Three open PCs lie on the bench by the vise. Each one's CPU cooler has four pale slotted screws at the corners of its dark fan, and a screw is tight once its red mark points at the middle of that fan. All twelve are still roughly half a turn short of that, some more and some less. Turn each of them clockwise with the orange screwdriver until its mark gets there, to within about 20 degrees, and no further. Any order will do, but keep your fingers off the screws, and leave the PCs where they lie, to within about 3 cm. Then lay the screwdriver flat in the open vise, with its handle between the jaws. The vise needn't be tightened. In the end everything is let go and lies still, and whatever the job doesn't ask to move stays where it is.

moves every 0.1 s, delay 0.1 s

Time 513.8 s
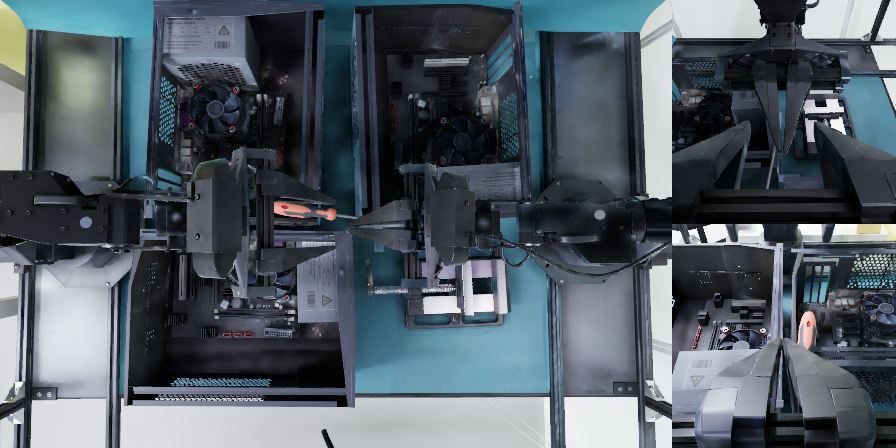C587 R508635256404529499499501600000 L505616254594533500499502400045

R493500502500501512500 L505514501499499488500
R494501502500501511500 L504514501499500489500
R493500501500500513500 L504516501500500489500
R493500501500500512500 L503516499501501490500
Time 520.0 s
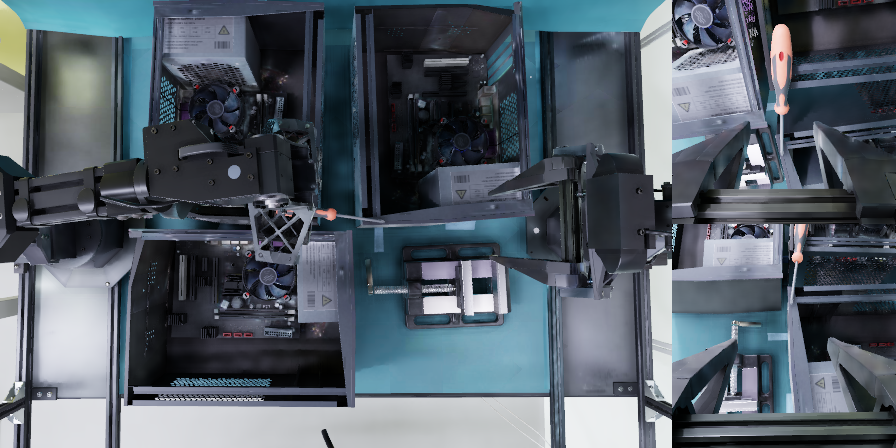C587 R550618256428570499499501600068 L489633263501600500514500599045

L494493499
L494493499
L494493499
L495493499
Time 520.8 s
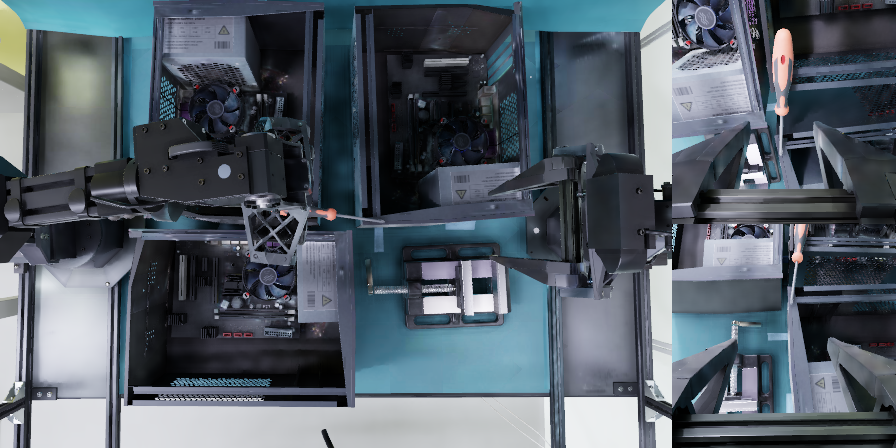C587 R550618256428570499499501600068 L487632263501600500513500599045

hold
L503506499
L507514499
L513525498
L516533497500501500500
L514531497
L513529496
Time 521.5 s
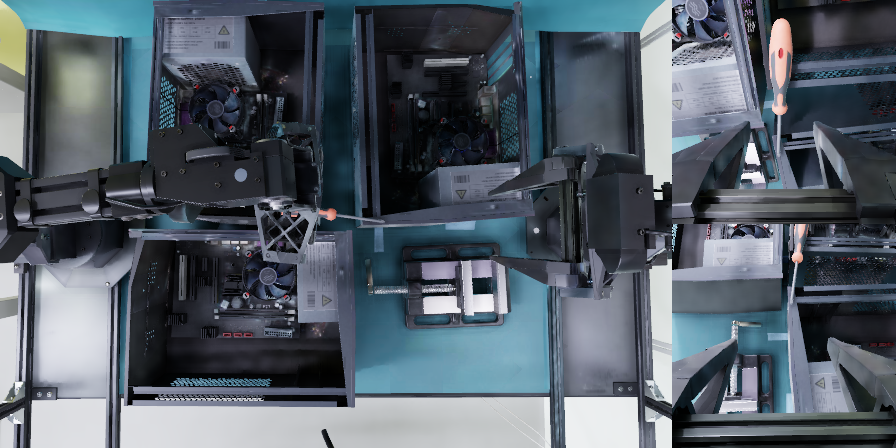C587 R550618256428570499499501600068 L491639263504600500513499599045

L512527496500502502500
L511526496
L509523497
L508519497
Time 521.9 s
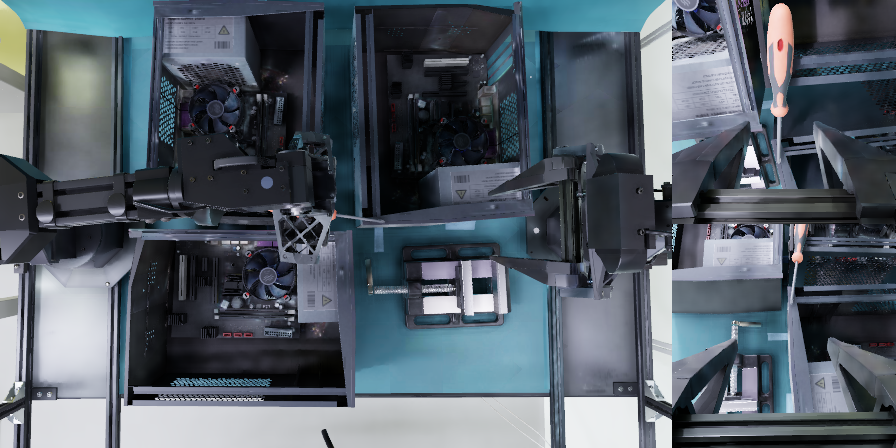C587 R550618256428570499499501600068 L494645262504600500513499599045

L507517497
L506515497
L505516497
L505515498
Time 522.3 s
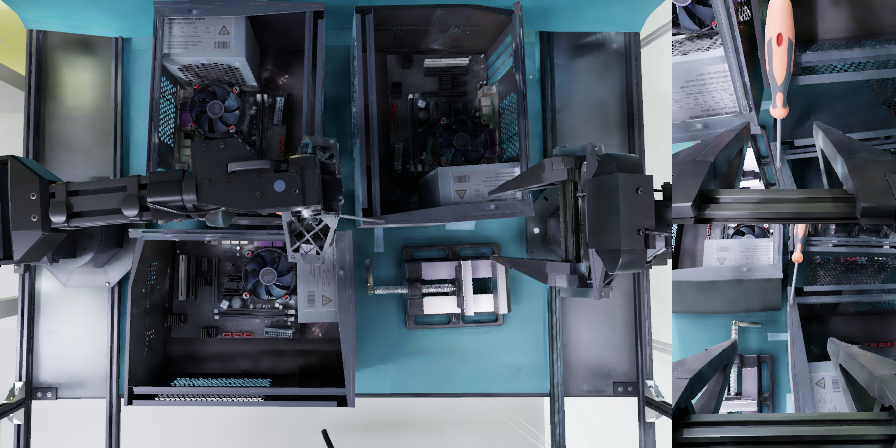C587 R550618256428570499499501600068 L496648262504600500513499599045

L505515497
L504513497
L503510497
L502508498
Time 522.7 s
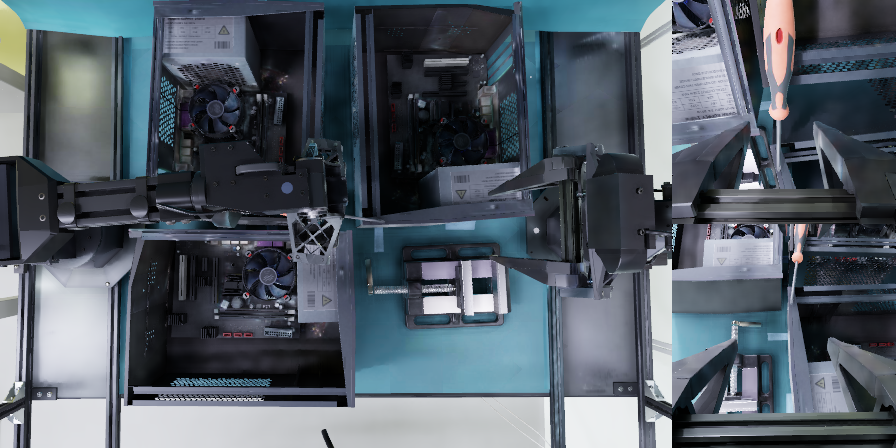C587 R550618256428570499499501600068 L497650262503600500514500599045

L501508498
L501507498
L501506498
L501503499
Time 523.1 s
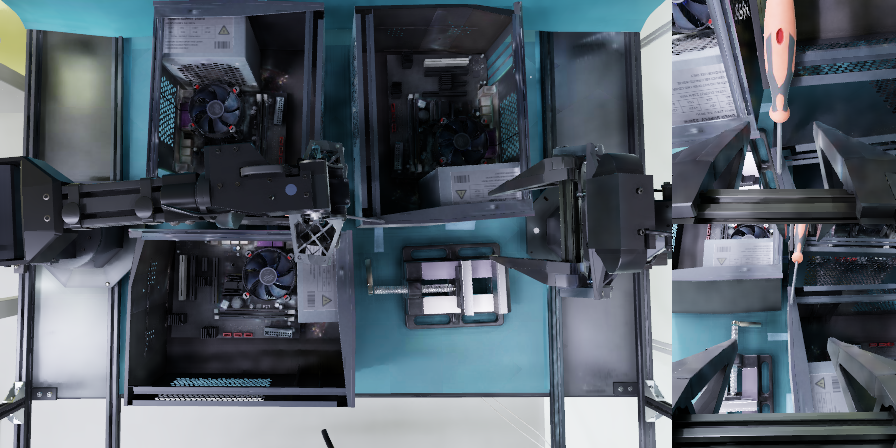C587 R550618256428570499499501600068 L497652262502600500514500599045

L500502499
hold
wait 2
L500504500500501500496
L500509500
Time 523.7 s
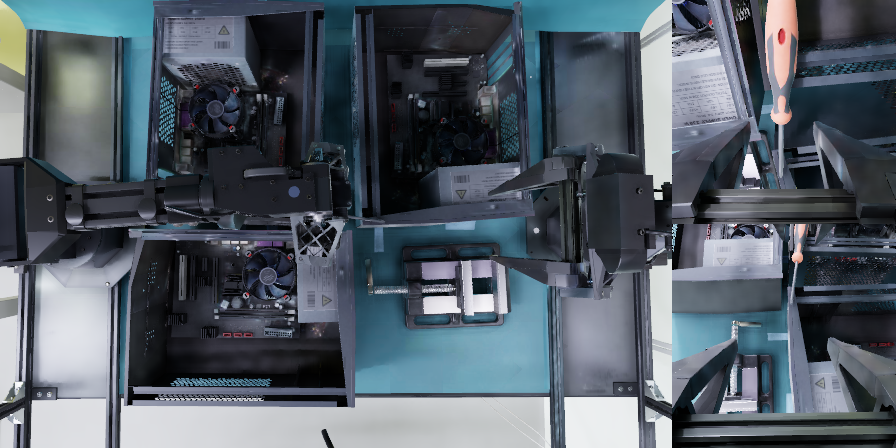C587 R550618256428570499499501600068 L497652262502600500514500599045

L500512499500501500493
L500513499500501500495
L500511499
L501507500
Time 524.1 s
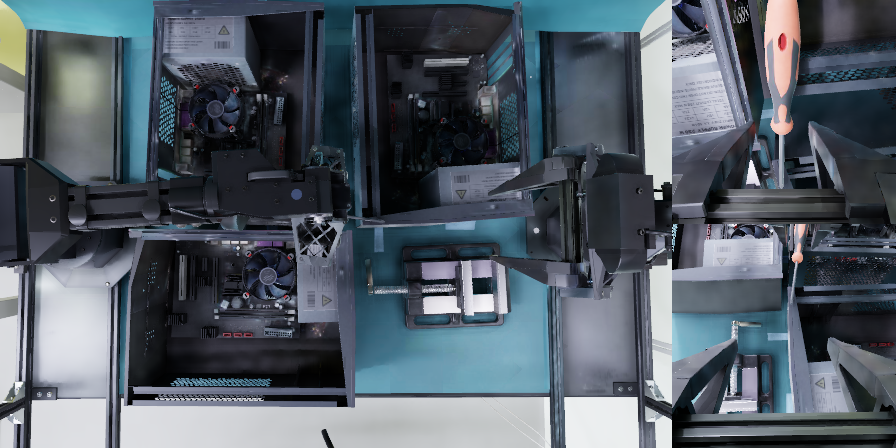C587 R550618256428570499499501600068 L497657261502600500514500599038

L501506500
L500508500
L500508500
L501507500
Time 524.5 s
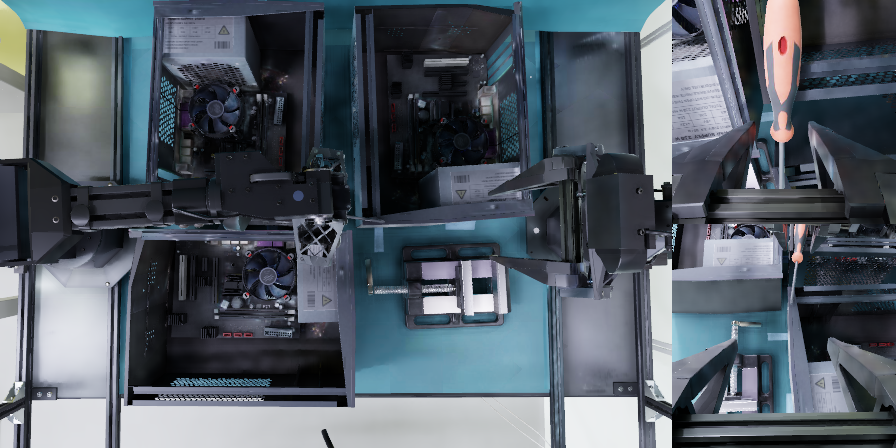C587 R550618256428570499499501600068 L497659261502600500514500599038

L501506500
L500504500500501500462
L500502500500501500462
L500501500500501500476
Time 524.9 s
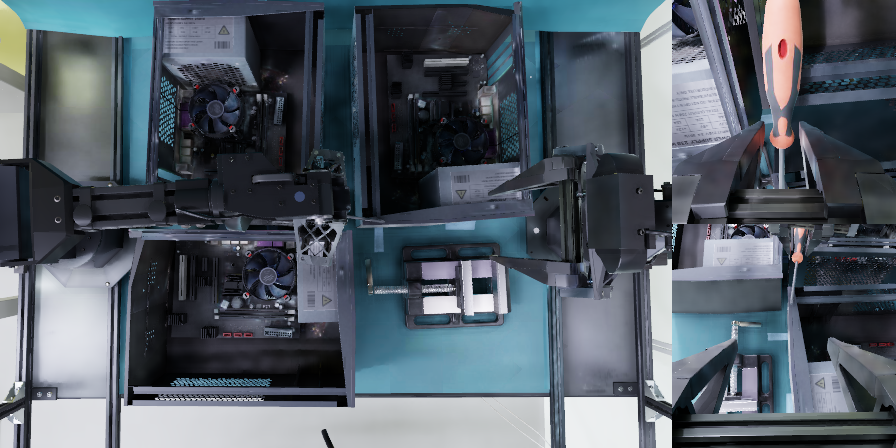C587 R550618256428570499499501600068 L497661261502600500514500599019

L500500500500501500482
L500500500500501500482
L500500500500501500482
hold
hold
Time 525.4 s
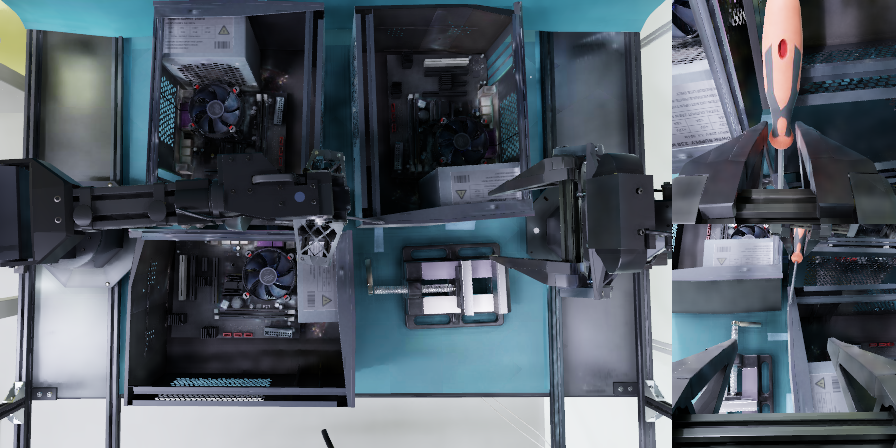C587 R550618256428570499499501600068 L497661261502600500515500599019

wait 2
L500493500
L500486500
L501472498500503499490
L502460498500507498490
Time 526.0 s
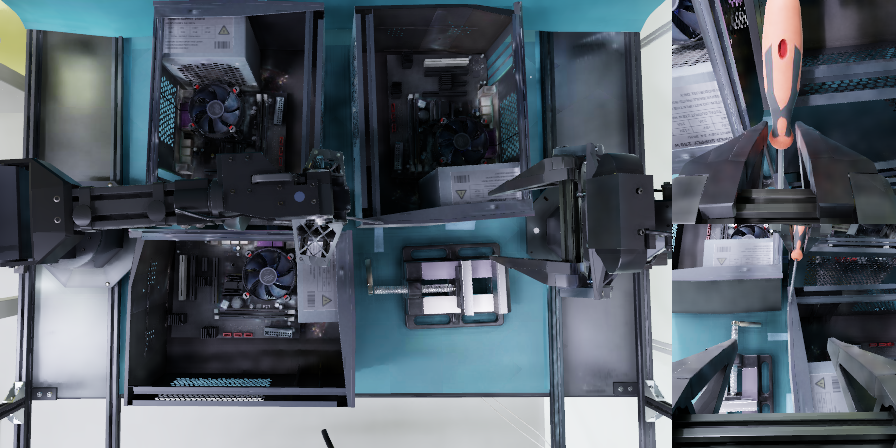C587 R550618256428570499499501600068 L497658261500600500516500599019

L502463497500507498490
L502462495500510499490
L503458492500513499490
L503463491500512499490
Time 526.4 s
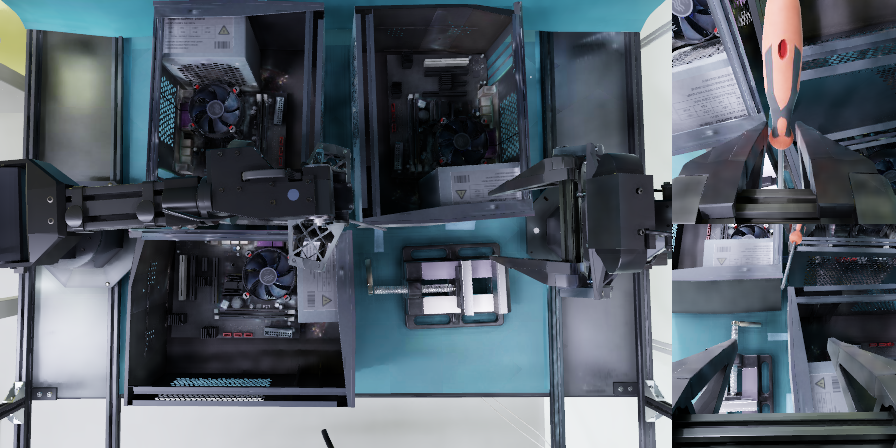C587 R550618256428570499499501600068 L497645260501600500529500596019

L501477494500527499490
L501489497500543499490
L502494500500552498490
L502495501500553498490
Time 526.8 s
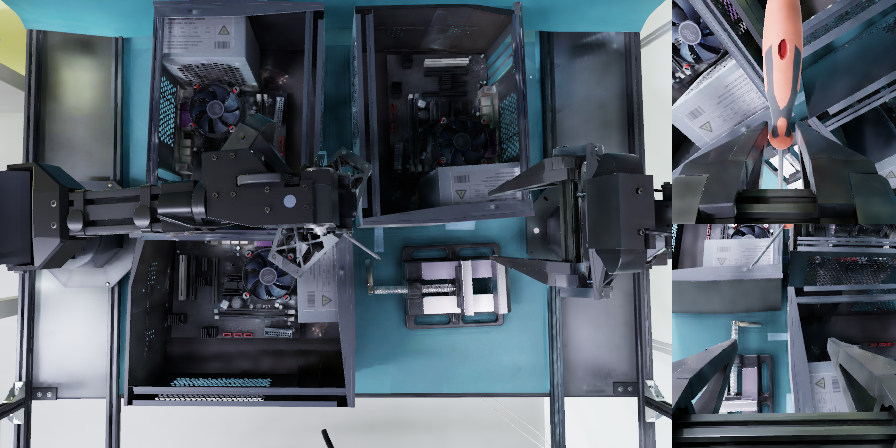C587 R550618256428570499499501600068 L498640259500600499564501577019

L502495501500553498490
L502495501500553499490
L502495502500553499490
L502496501499553499490
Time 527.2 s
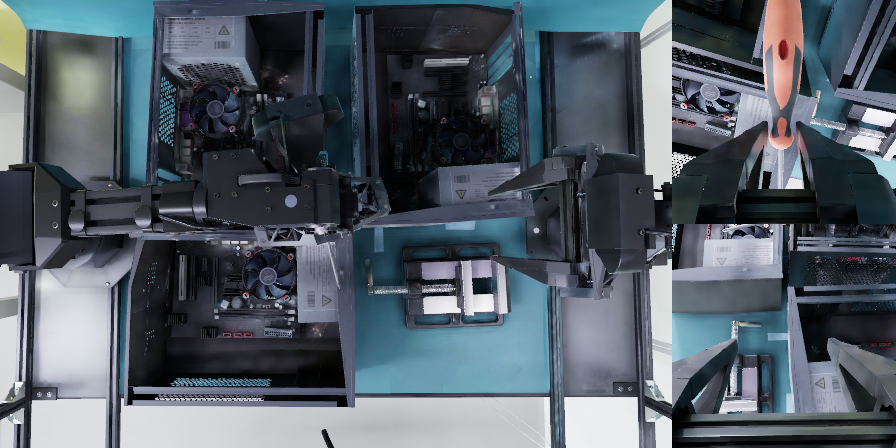C587 R550618256428570499499501600068 L499641259499600498600501508019

L502495502499553498490
L502495501499552498490
L502494502500552497490
L502495502500553498490
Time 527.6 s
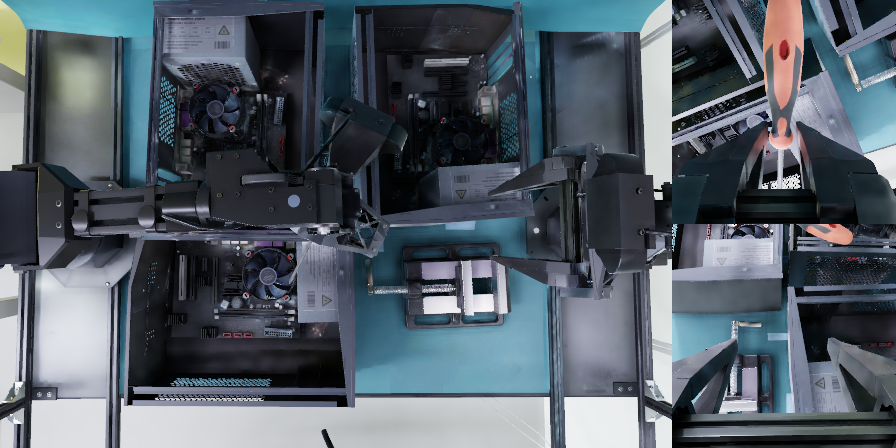C587 R550618256428570499499501600068 L500641258497600497581500441019

L502494502500553498490
L502495502500553498490
L503493501501534494490
L504492500502515490490
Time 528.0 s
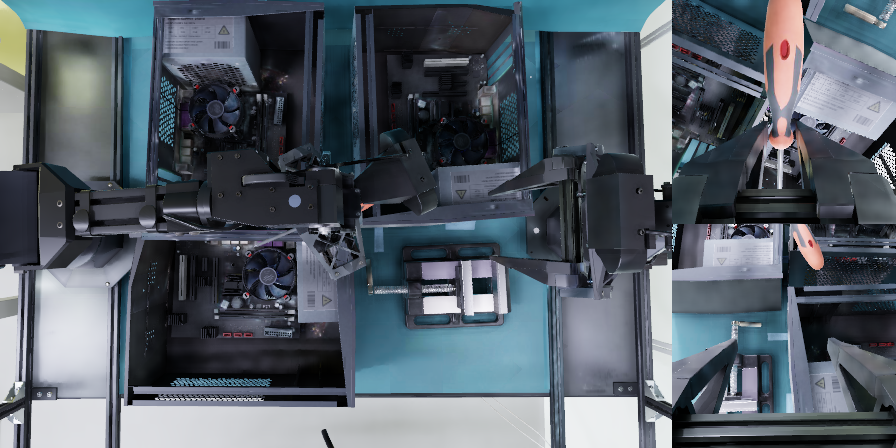C587 R550618256428570499499501600068 L501641258496600498531499405019

L502489498502507484490
L501482497503507478490
L501480496503507475490
L502482496504508475490
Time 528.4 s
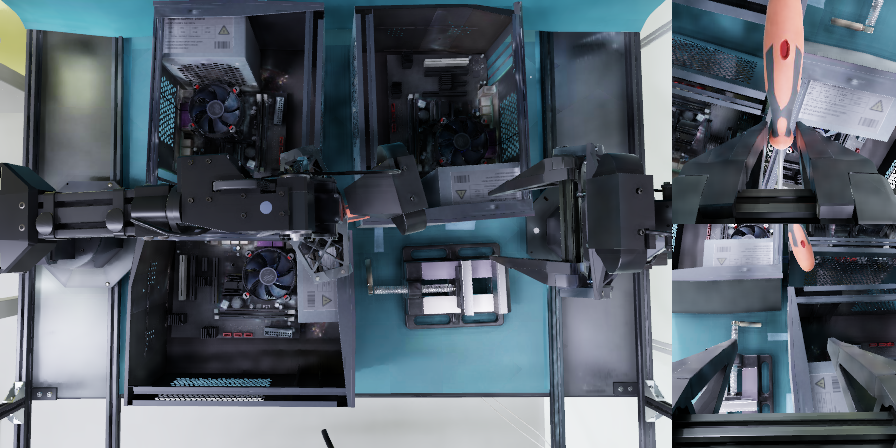C587 R550618256428570499499501600068 L501640257515599500522497402019

R491495500 L502483497504508476490
R481489500 L503484497503508476490
R471484500 L503484498503506478490
R465482499 L502485497502505480490
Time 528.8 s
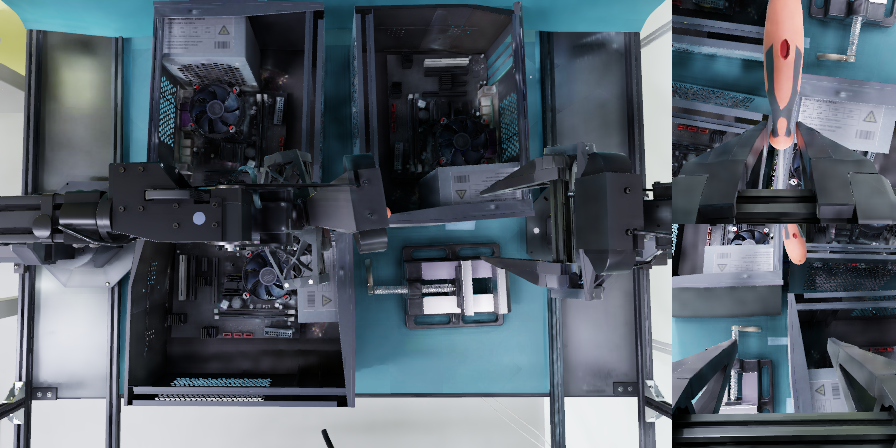C587 R546616256429570499499501600068 L502637256537593502513497401019

R464482500 L502486497502505482490
R463484500 L502487497502505483490
R462485500 L503487497502505483490
R462487501 L503487496502505483490
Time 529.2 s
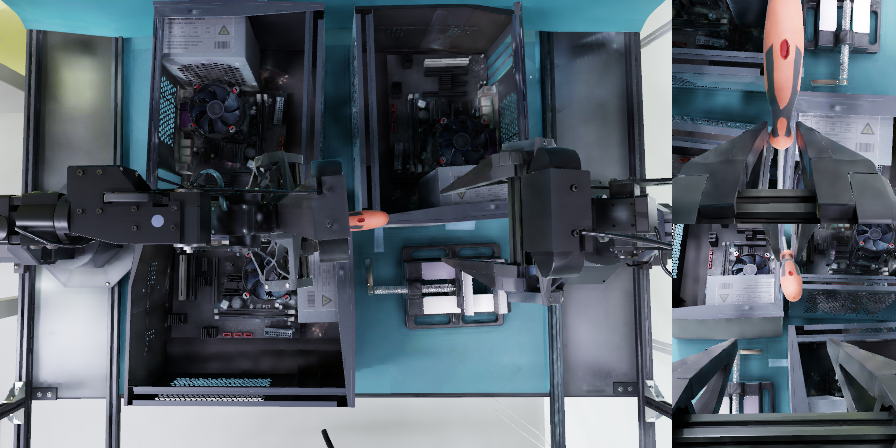C587 R531611256429570499499501600068 L502634255556583501505498400019

R465495501 L503487497502505485490
R470501501 L502488497501504487490
R478502501 L502490498500503490490
R484503501 L502491499500501493490
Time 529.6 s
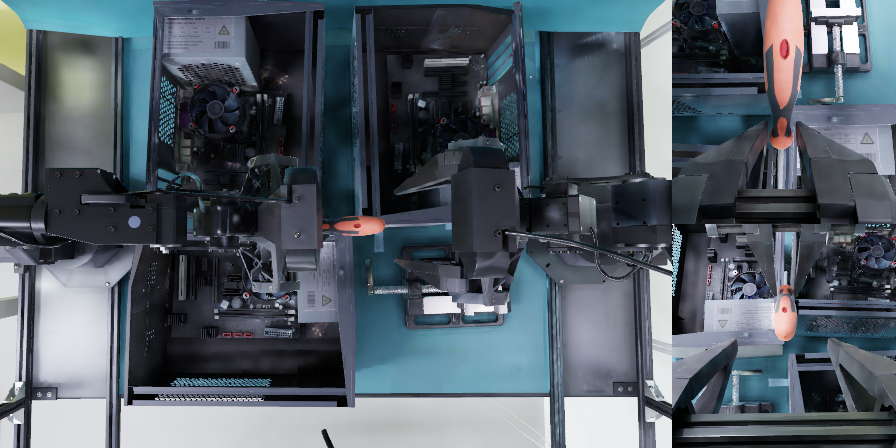C587 R520612256430571499499501600068 L502632254566575500499500400019

R488504501 L502492500500500496490
R490504501 L502493501500499497490
R493504501 L502492501499499497490
R495504501 L502493501
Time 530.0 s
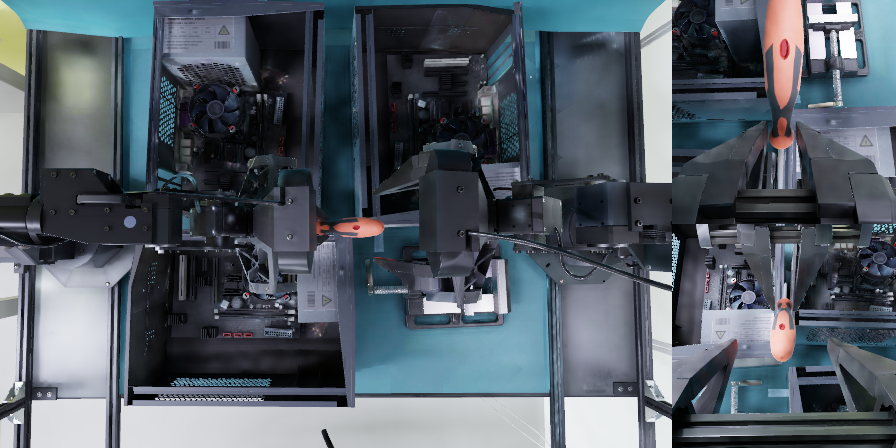C587 R515614256429570499499501600068 L502632254567574500499501400019

R496505501 L501494501
R496506501 L501495501
R497506501 L501497501
R497506501 L501498500
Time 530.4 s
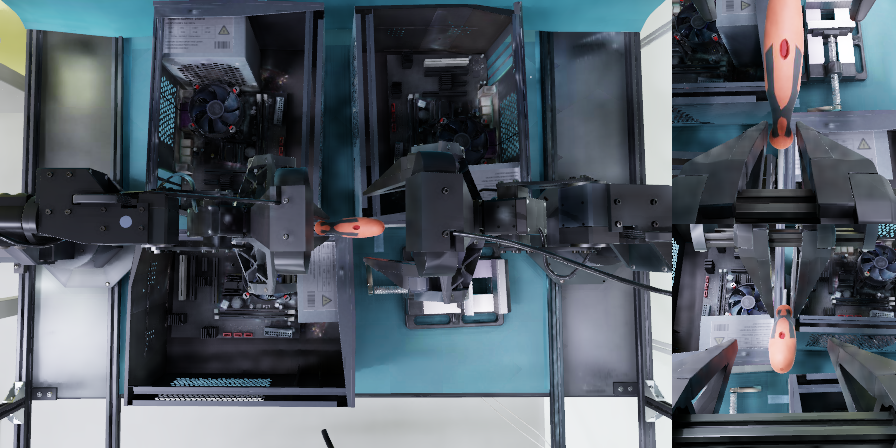C587 R513616256428570499499501600068 L502631254568573499499500400019

R499505501
R501502501
R503500501
R503500501
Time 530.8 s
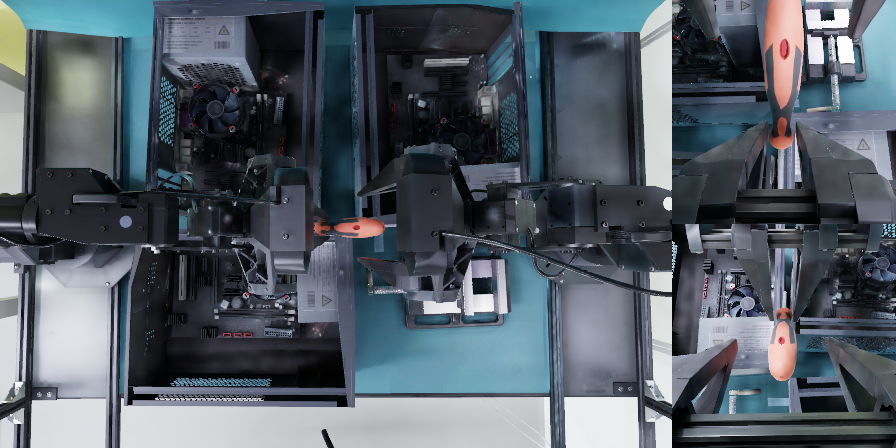C587 R512617256428570499499501600068 L502631254569573499499500400019

R503500501
R503500501
R503499501
R502498500
R502497501
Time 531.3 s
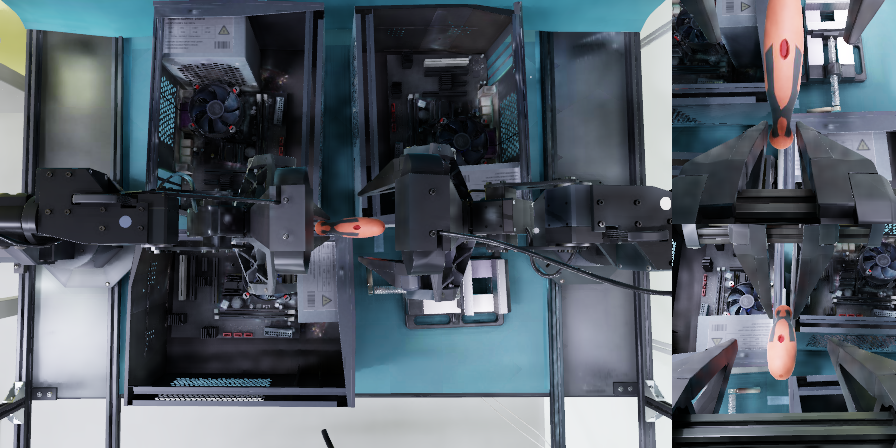C587 R512618256429570499499501600068 L502630254569573499499500400019

R502496501
R501497500
hold
hold
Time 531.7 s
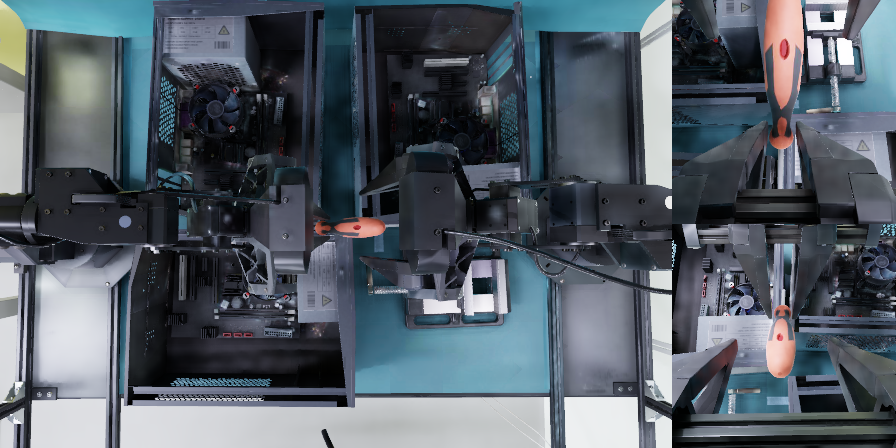C587 R513617256428570499499501600068 L503630254569573499499500400019

hold
R499504499500501500490
R497508498501501499490
R498508498500501499494
R497511496500500499489
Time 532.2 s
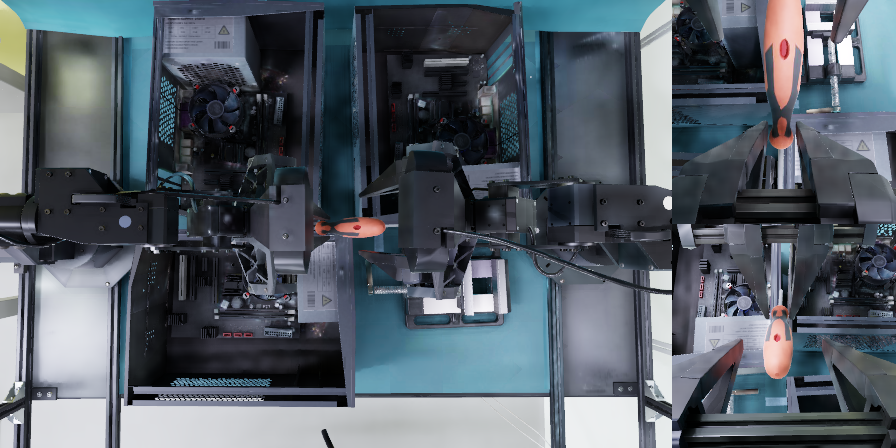C587 R512618257428570500500501600059 L503630254569573499499500400019

R496513495500500498489
R495513495500500498494
R494513495500500497488
R493514496500500497489
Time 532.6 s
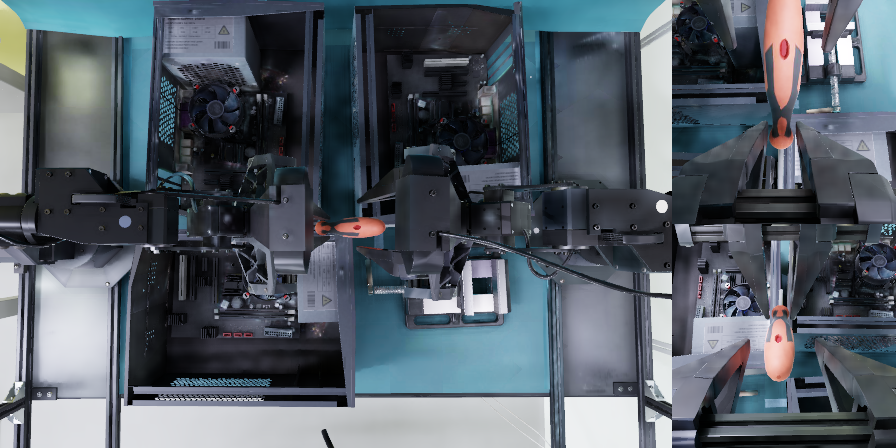C587 R512620256428570500501500600044 L503630254569573499499500400019

R492514497500500497494
R494511496500500498462
R496508496500500498462
R497506496500500498477
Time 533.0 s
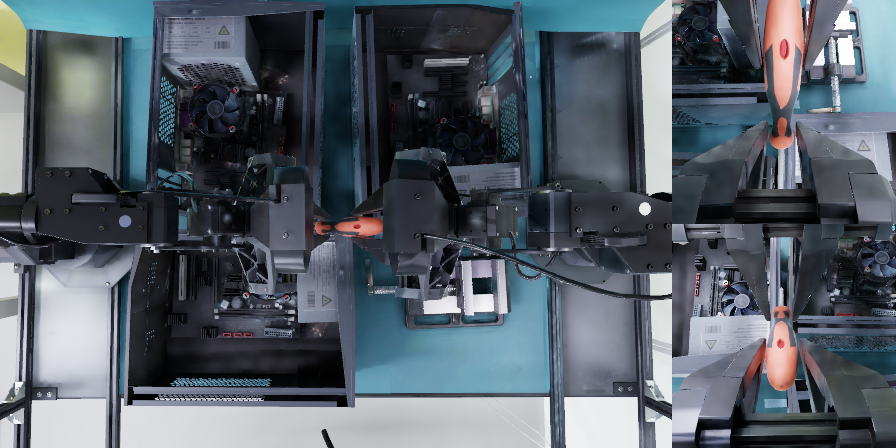C587 R511621256429571501501500600022 L503630254569573500499500400019

R497506497500500498479
R497506497499500498479
R497506497499500498479
R497506498
R498505498
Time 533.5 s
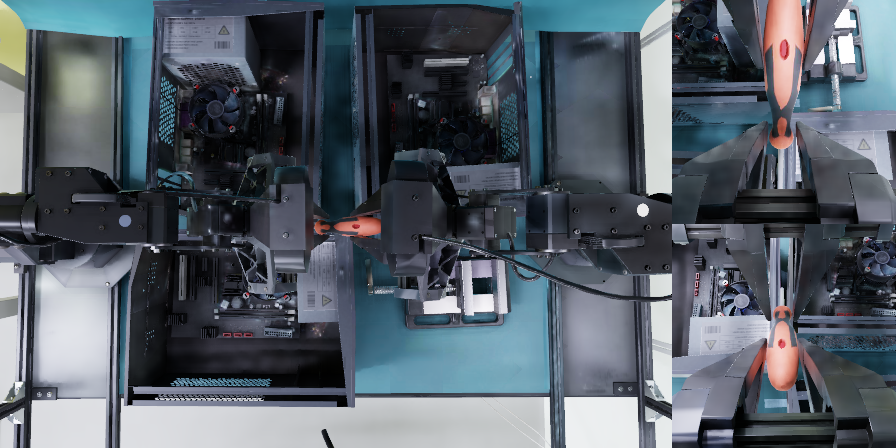C587 R510622256430571501501500600022 L502631254568573500499500400019

R498505498
R498505498
R498505498
R498505498
R498505498
R498505498
R498505498500500499514
R498505498500500499511
R498505498500500499509
hold
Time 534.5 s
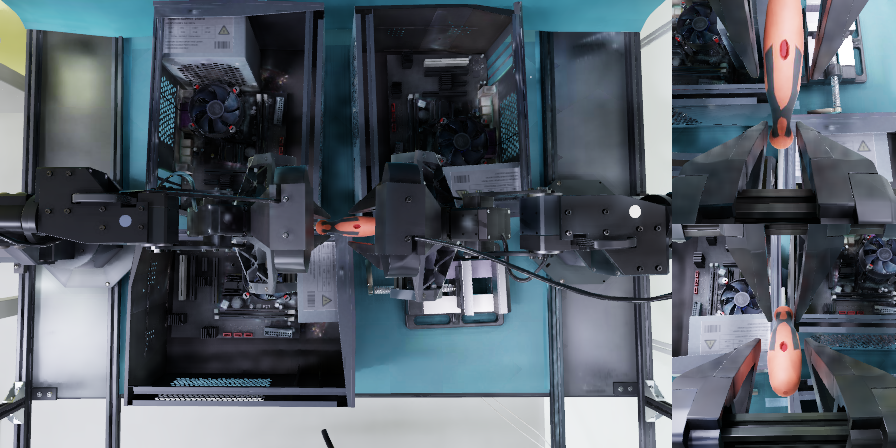C587 R510623256431572501501500600032 L503630254569572500499500400019

hold
hold
R500502500
R499505500
R499504500
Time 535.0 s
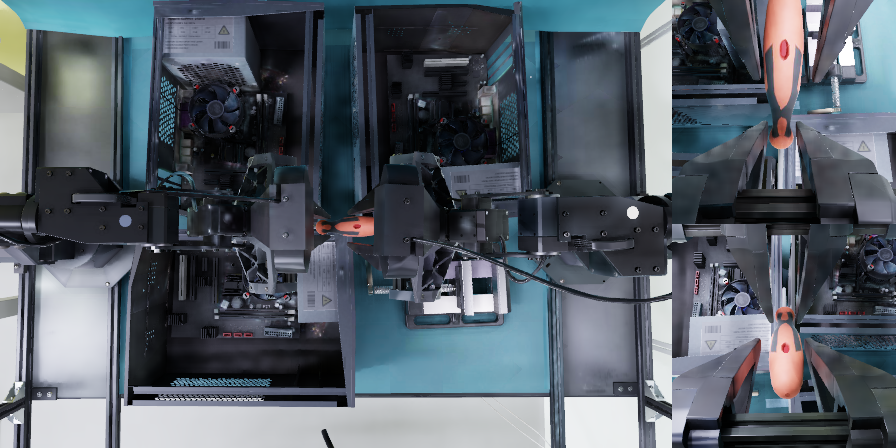C587 R509624255430572501501500600032 L503630254569572500499500400019

R500502500
hold
hold
hold
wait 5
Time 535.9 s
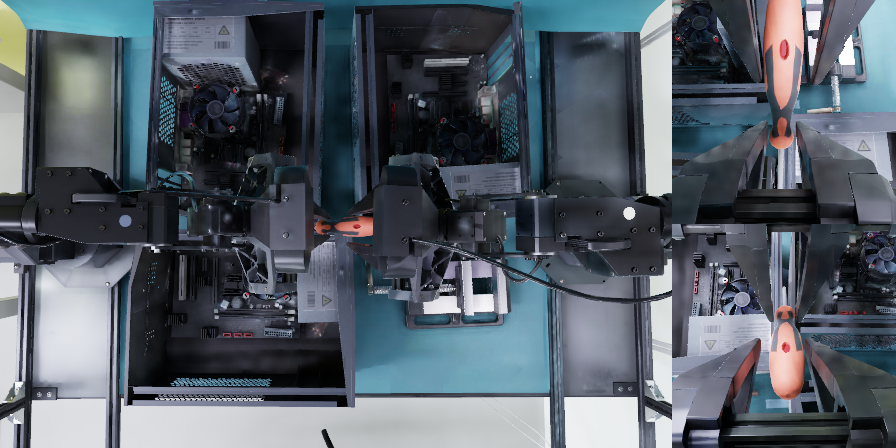C587 R509624255430572501501500600032 L503630254569573500499500400019

R500500501
R500499503
R500499503500500500468
R499499503500500500468
R499499502500500500480
R500500502500500500480
